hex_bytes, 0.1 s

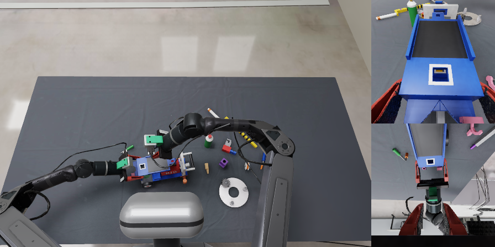R -102 906 328, -64 76 -11, 14 -2 -99, 31. L -185 1081 320, 85 50 17, 19 1 -98, 80. Camera 1208, 2 89 45, 100 -2 0

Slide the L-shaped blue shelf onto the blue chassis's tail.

800800800800800800B177F67F77FF7FA804806987
